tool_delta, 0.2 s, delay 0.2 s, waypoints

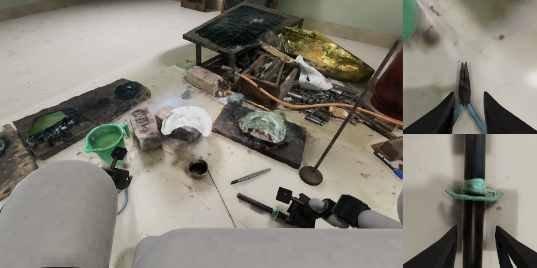R 313 716 278, -29 94 16, 48 0 88, 40. L -301 683 414, 12 86 49, 97 0 -23, 29. Base. Camera 741, 0 72 69, 100 0 0

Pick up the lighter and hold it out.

R496500506500500500501 L501501500500500501499 B500500501
